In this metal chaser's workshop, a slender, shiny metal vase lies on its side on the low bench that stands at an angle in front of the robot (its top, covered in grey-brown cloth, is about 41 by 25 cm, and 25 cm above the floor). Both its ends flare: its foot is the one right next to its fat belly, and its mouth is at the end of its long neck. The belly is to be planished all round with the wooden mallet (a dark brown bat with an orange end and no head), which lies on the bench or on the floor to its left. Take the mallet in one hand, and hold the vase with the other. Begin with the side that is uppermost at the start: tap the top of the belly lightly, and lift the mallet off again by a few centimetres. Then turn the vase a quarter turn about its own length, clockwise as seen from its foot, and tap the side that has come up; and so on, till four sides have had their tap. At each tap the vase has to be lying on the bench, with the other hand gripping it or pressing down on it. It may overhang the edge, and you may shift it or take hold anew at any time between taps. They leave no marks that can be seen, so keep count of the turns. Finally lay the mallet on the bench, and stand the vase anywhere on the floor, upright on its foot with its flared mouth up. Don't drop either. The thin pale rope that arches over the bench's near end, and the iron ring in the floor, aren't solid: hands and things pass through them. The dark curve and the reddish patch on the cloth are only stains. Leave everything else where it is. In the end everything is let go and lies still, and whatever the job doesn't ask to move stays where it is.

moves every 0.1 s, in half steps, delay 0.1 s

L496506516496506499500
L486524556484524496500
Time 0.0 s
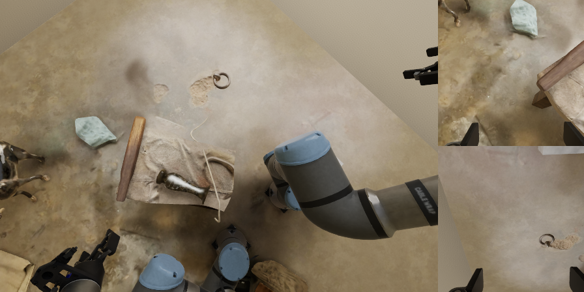C580 R623627324469588536425500434088 L410665208470588537575498566088

L479550617469548495500
L477580686452576493500
L488608745439602492500
L495592708449586493500
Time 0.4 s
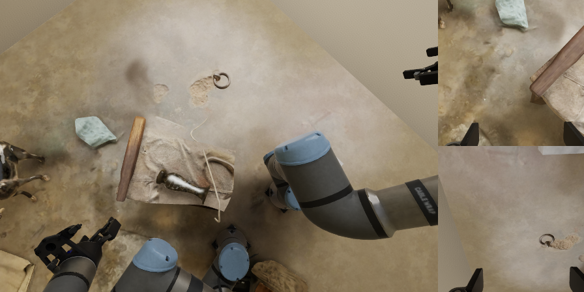C580 R623627324469588536425500434088 L408671220477592532585503552088

L517606731443596494500
L538610735443598496500
L535588686456578497500
L546586677457576499500
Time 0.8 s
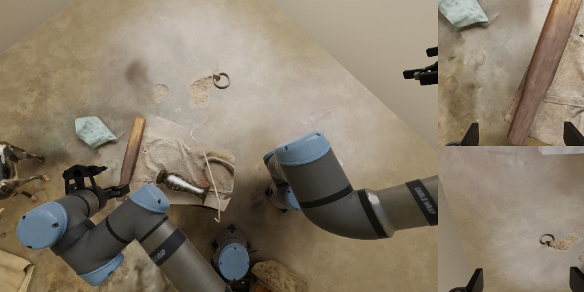C580 R623627324469588536425500434088 L408683248490598515599508514088

L542570637466560498500
L532550598476542499500
L522530561484526499500
L513516534493514499500
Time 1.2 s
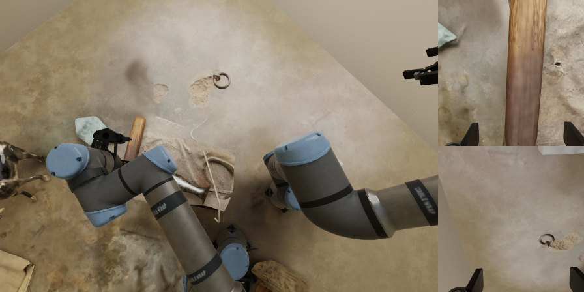C580 R623627324469588536425500434088 L413692265493600503599507486088

L506506517497508500500
L503502508
L502500504
hold
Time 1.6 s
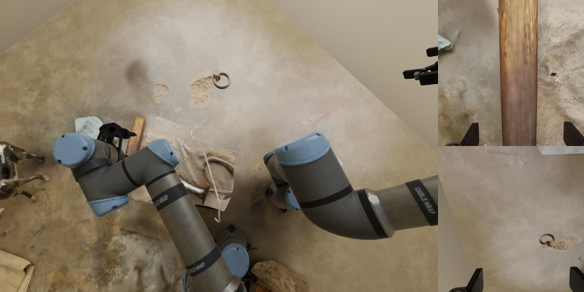C580 R623627324469588536425500434088 L414694268493600501598507482088

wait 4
L499506499
L498512496
L497514494
L497518492
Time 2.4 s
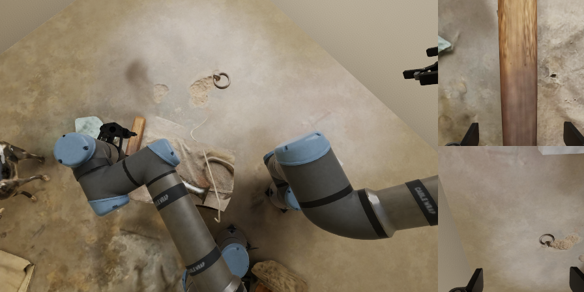C580 R623627324469588536425500434088 L414694269493600501598507481088

L497518492
L495518490
L497516492
L497514492
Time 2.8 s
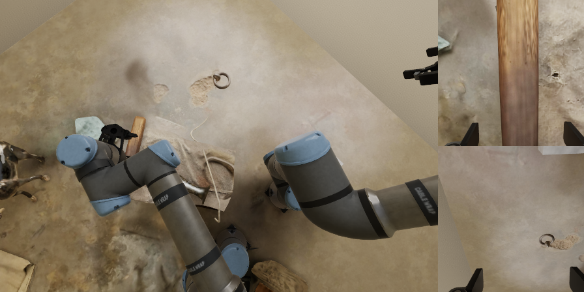C580 R623627324469588536425500434088 L414696268493600501598507481088

L497512492
L498510493
L498508493
L498508493
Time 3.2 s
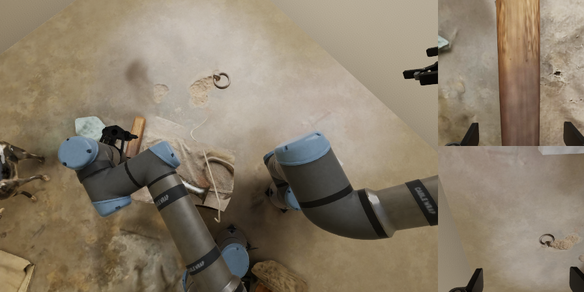C580 R623627324469588536425500434088 L414698267493600501598507481088

L497508494
L497508494
L497508494
L497508494
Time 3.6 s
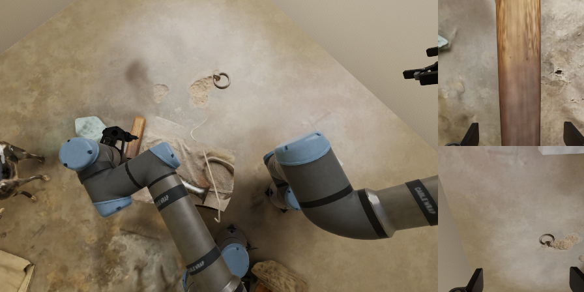C580 R623627324469588536425500434088 L414699267493600501598507481088

L498508496
L500508494
L500508494
L498508493
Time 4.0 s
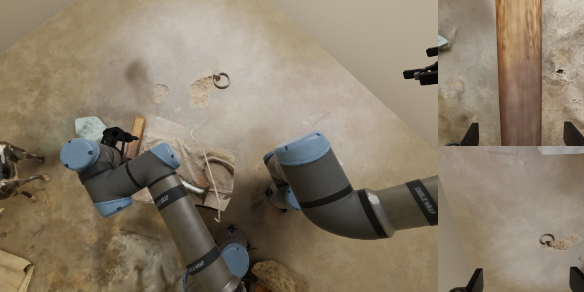C580 R623627324469588536425500434088 L413700267493600501598507481088

L497506494
L497506494
L498506496
L498504496500500500460
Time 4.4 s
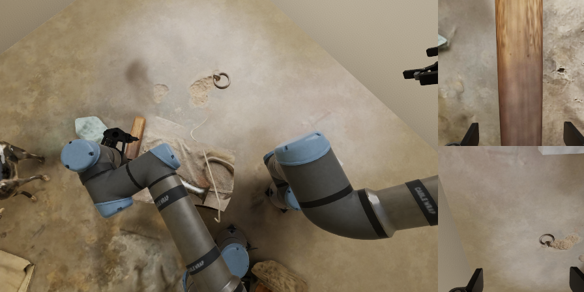C580 R623627324469588536425500434088 L413700266493600501598507481088

L498502496500500500460
L498502496500500500460
hold
L500500497500500500460
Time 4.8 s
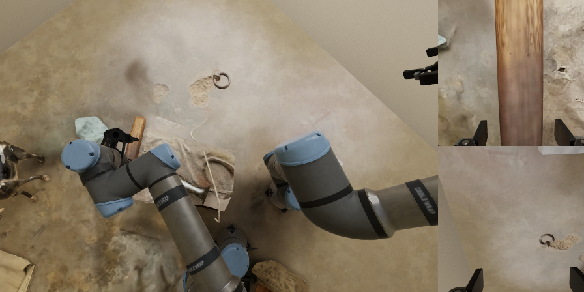C580 R623627324469588536425500434088 L413701266493600501598507481065

L500500497500500500460
L500500497500500500460
L500500497500500500460
L500500497499500499460
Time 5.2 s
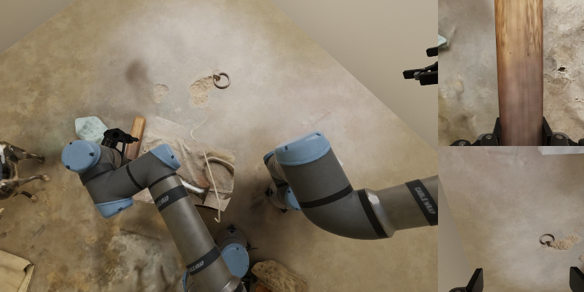C580 R623627324469588536425500434088 L413701266493600501598507480041

L500500497499500499460
L500486497499500499460
L500472497
L499430501
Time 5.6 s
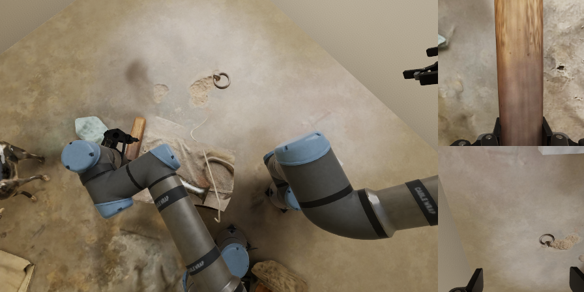C580 R623627324469588536425500434088 L413701266493600501598507480041

L499392501
L499356501
L500330500
L500362500
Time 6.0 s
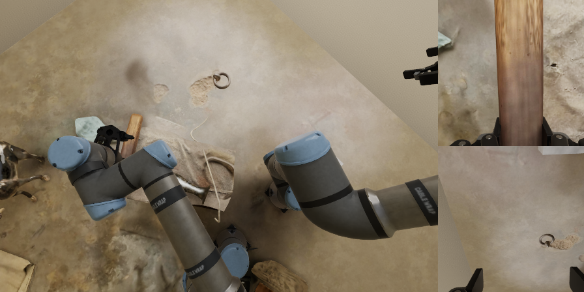C580 R623627324469588536425500434088 L413690266493600500598506480041

L500402497
L499444499
L500472500
L500486500
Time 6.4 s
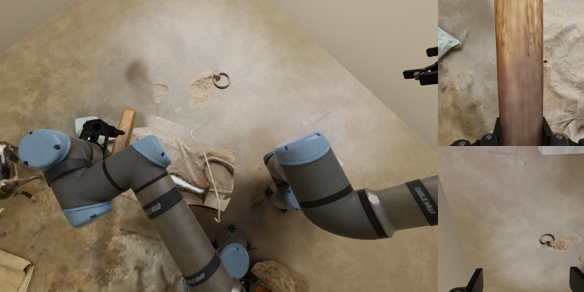C580 R623627324469588536425500434088 L413676266493600500598507480041

L500494500
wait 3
L497498497
L494498489500508500490
L488498478500516500490
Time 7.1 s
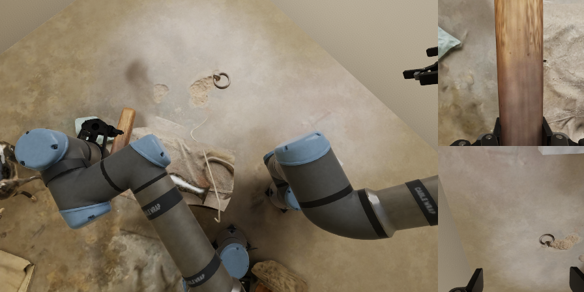C580 R623627324469588536425500434088 L413675266493600500598507480041

L482500461499528499490
L477500446497538497490
L471502432496548499490
L467502421494556497490
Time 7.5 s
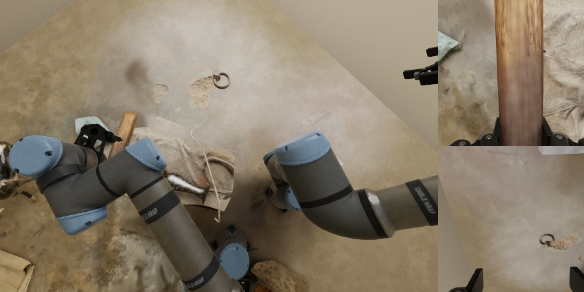C580 R623627324469588536425500434088 L411675262494600500595506470041

L467502412494562497490
L468502408494566497490
L470504406496566496490
L474504408496564496490
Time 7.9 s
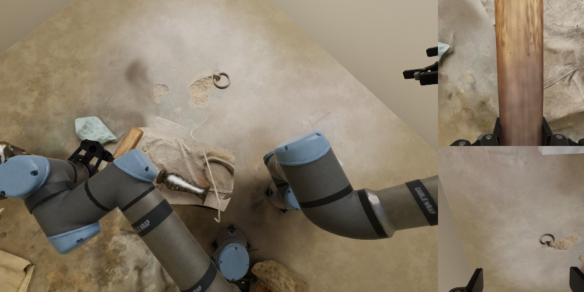C580 R623627324469588536425500434088 L407675252495600500585504447041

L477504413496560496490
L482504423497554497490
L486502435497544497490
L490502452499534499490
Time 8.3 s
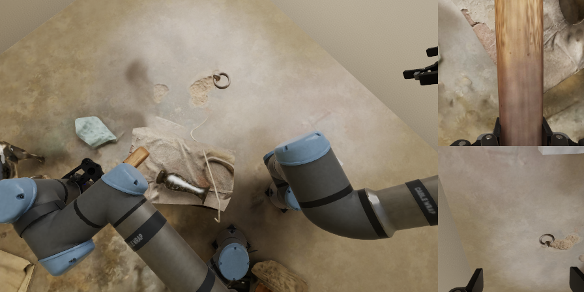C580 R623627324469588536425500434088 L404675241496600499569502428041

L495502468499522499490
L496502480500512500490
L498502490500506500490
L500500494
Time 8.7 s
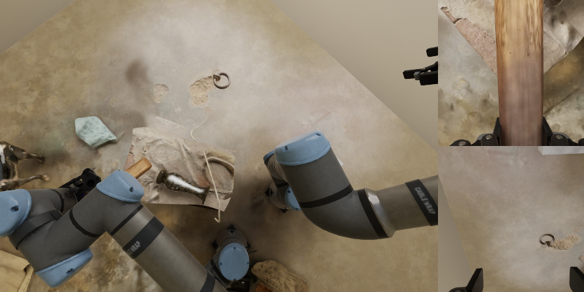C580 R623627324469588536425500434088 L403675237497600499560501420041

hold
hold
L498500496500502500490
L498500487500508500490
L496500475499518499490
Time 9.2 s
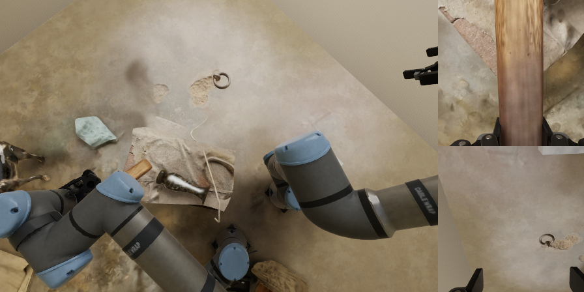C580 R623627324469588536425500434088 L403675236496600499560501420041

L493502461500528497490
L491502445498540496490
L490502431498548496490
L489502421498556496490
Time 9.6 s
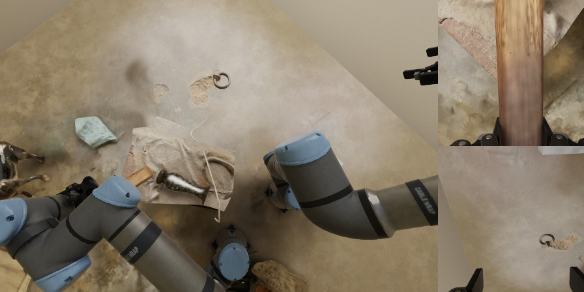C580 R623627324469588536425500434088 L402675232497600499551501414041

L490502414498562496490
L491502410500566497490
L494502410500566497490
L495502411500564497490
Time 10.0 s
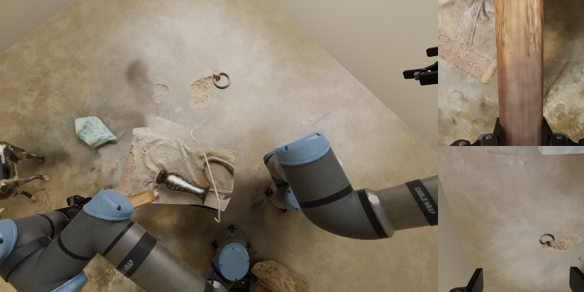C580 R623627324469588536425500434088 L401676222499600499528500404041

L498502417500560497490
L500502426500554497490
L501502438500544497490
L501502455500534497490
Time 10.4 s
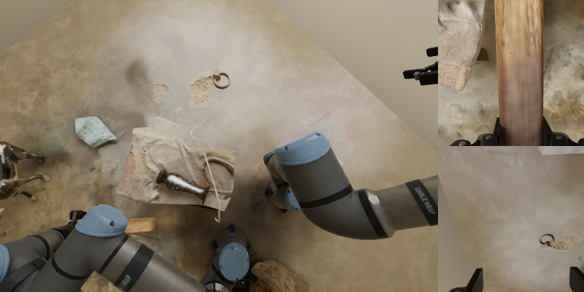C580 R623627324469588536425500434088 L400676212499600500503500400041

L500502470501522499490
L502502483500512500490
L501500490
L501500496
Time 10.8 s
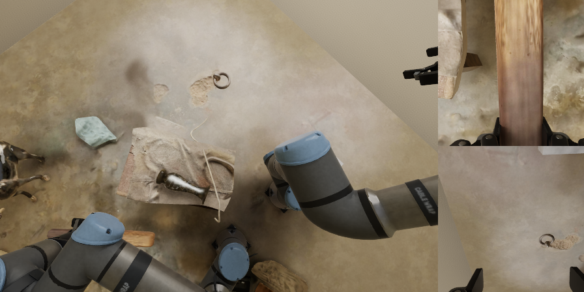C580 R623627324469588536425500434088 L400676208500600500492500400041

hold
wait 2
R494502503500496500500
R478508512500486497500
R451518526501470493500
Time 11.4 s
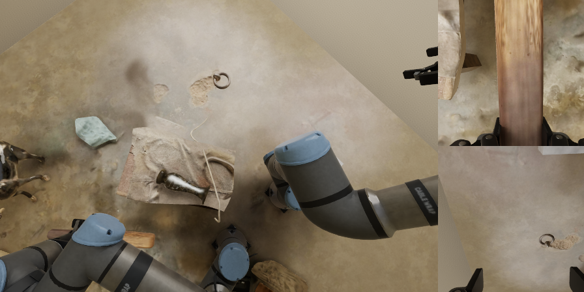C580 R622627324469588536425500434088 L401676208500600500491500400041

R419530540502452489500
R383540552504432484500
R348550558505414480500
R315560560506398476500
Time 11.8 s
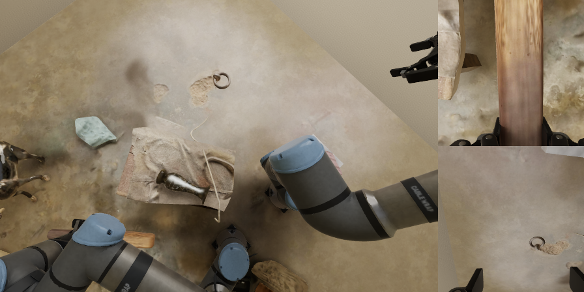C580 R614631329467589530438504422088 L401676208500600500491500400041

R288568554508384474500
R265574544510374474500
R249578529513368474500
R304560514509398481500
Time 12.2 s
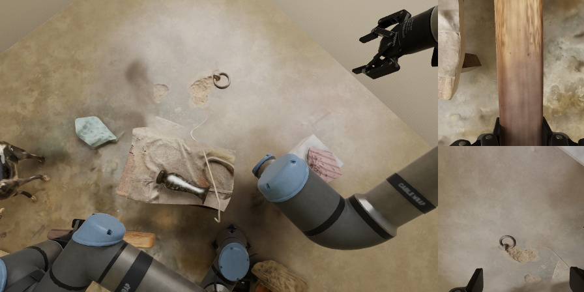C580 R590638336465592517480511403088 L401676208500600500491500400041

R300560500512396481500
R297560486514396483500
R285564472514390483500
R282566458515388484500
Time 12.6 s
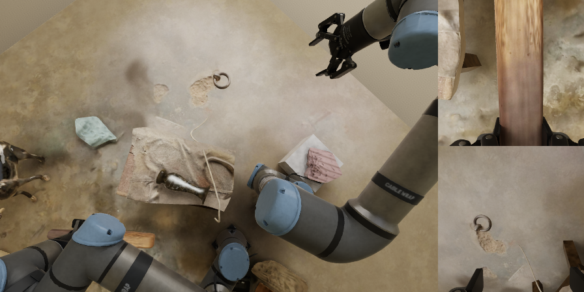C580 R564646337467594506527515405088 L401676208500600500491500400041

R293562447515392484500
R320556441512404487500
R352546444512420490500
R392534454510442493500
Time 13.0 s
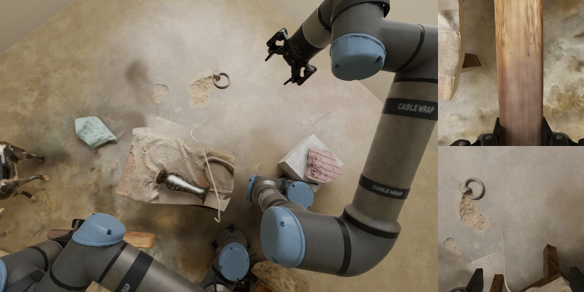C580 R539653332473596498566517427088 L401676208500600500491500400041

R431522469507462496500
R460512482503478497500
R480506489501488499500
R491502495
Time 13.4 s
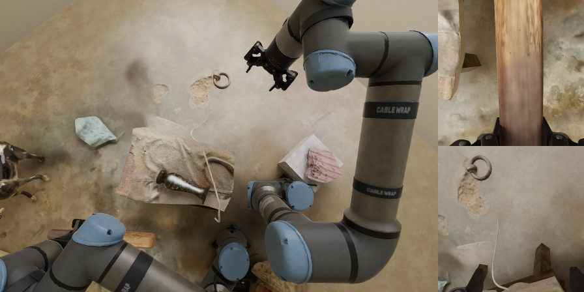C580 R529657327476597496579517441088 L401676208500600500491500400041

R496502499
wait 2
R494504497500496500500
R476510488501486499500
R447518472506470497500
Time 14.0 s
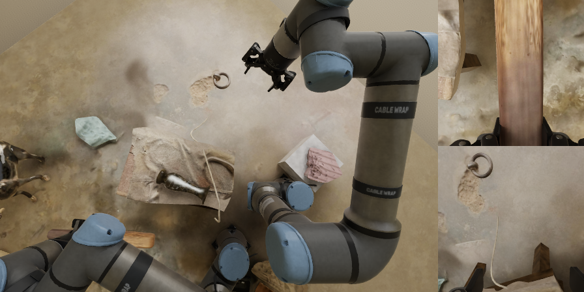C580 R528657327476597495581517443088 L401676208500600500491500400041

R413530449508452494500
R381542425511432494500
R353552396514412491500
R334560367517396491500
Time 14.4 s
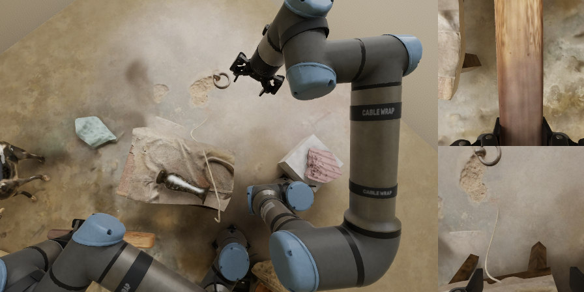C580 R519660322479598494590517459088 L401676208500600500491500400041

R323568338519384491500
R321574311521374492500
R364558346517402494500
R372558329517398494500
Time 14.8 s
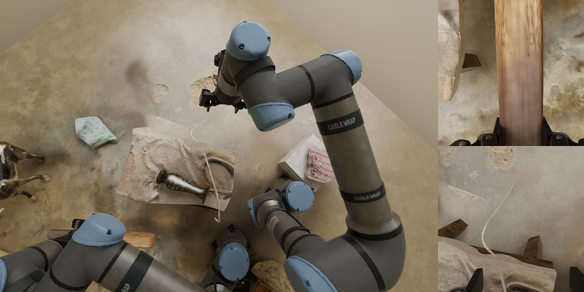C580 R498668304486599493599515505088 L401676208500600500491500400041

R381560313518394495500
R386566288520386496500
R415552328515408498500
R426552319515408498500
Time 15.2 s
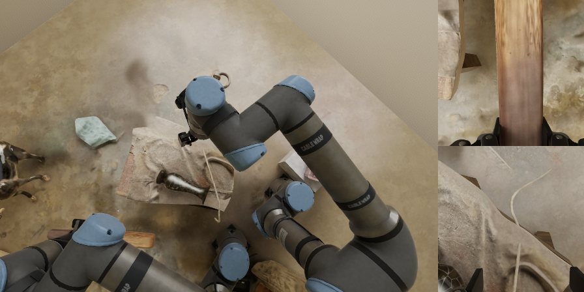C580 R483675282491599495587511547088 L401676208500600500491500400041

R440550318515410498500
R449550314515408498500
R460548320514414499500
R473542344513426501500
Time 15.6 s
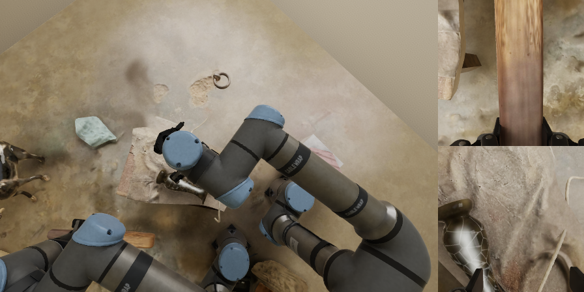C580 R475682260493600498563506577088 L401676208500600500491500400041

R483530380510444501500
R491520421507464501500
R496510455503478500500
R499506477503488500500
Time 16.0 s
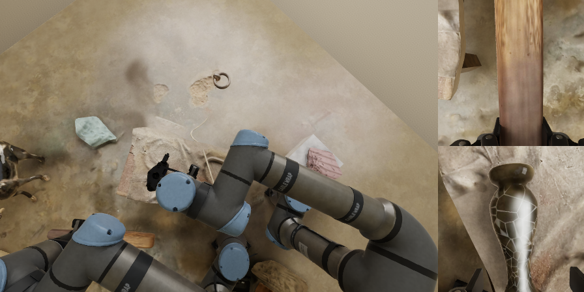C580 R472686245493600501541503591088 L401676208500600500491500400041

R500502489
R500502494
hold
hold
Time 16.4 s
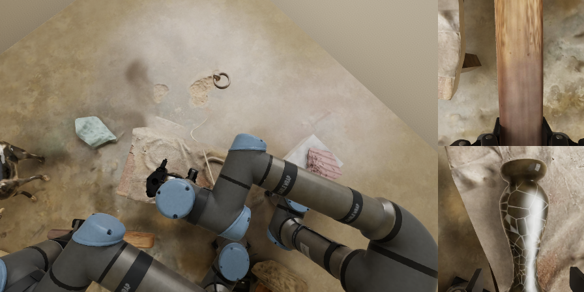C580 R472686243493600501538502592088 L401676208500600500491500400041

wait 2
R499506501
R497512503
R493522504
R492530506
R489536509
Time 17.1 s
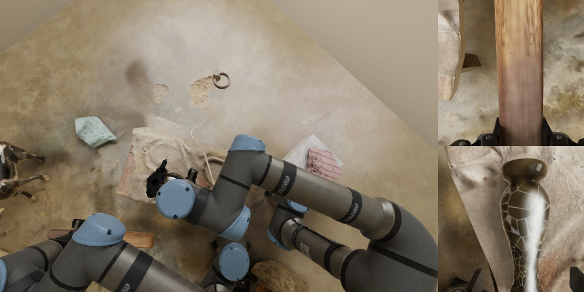C580 R472688243493600501538502593088 L401676208500600500491500400041

R489538509
R490530507
R490528507
R492528506
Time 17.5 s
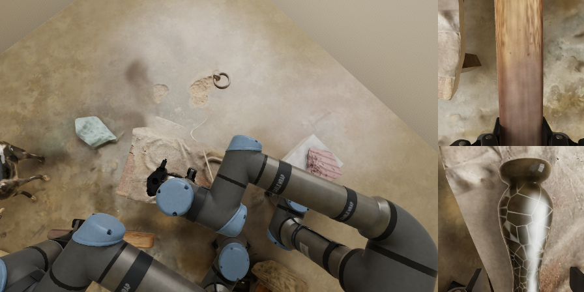C580 R470692243493600501538502593088 L401676208500600500491500400041

R492526506
R492526506
R492524506
R492522506
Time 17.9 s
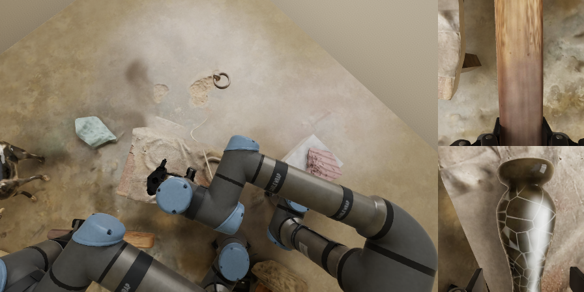C580 R469695244493600501538502593088 L401676208500600500491500400041

R495520506
R495518506
R495518506
R496516504
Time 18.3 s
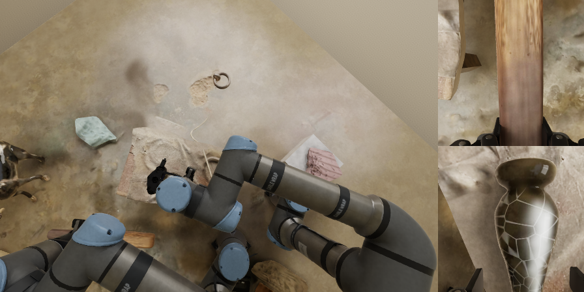C580 R468697244493600501538502593088 L401676208500600500491500400041

R496516504
R496514504
R496514504
R497510503
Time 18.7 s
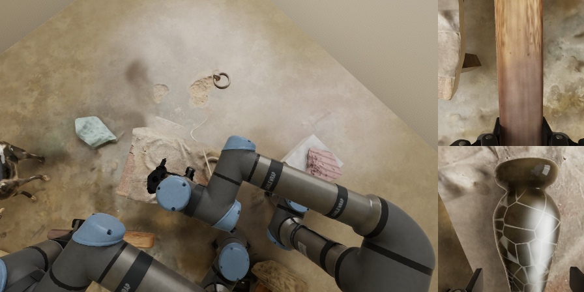C580 R468699245493600501538502593088 L401676208500600500491500400041

R497510503
R497508503
R497508503
R497508503
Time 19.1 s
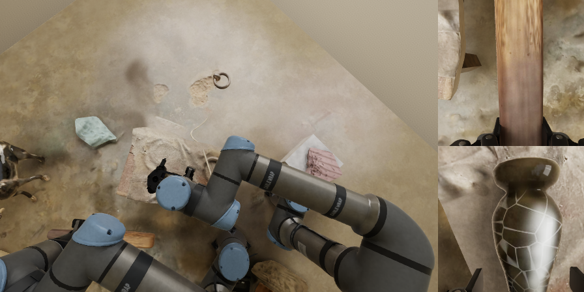C580 R468700245493600501538502593088 L401676208500600500491500400041

R497508503
R497508503
R499506504
R499506504
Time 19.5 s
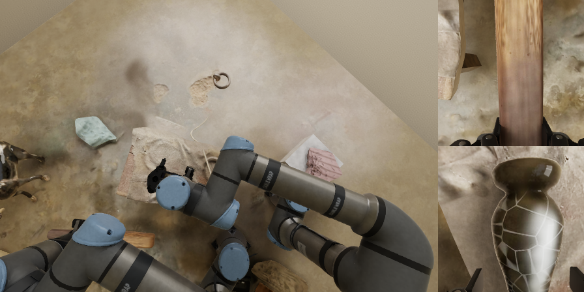C580 R467701245493600501538502593088 L401676208500600500491500400041

R499508504
R497508503
R497508503
R497506503
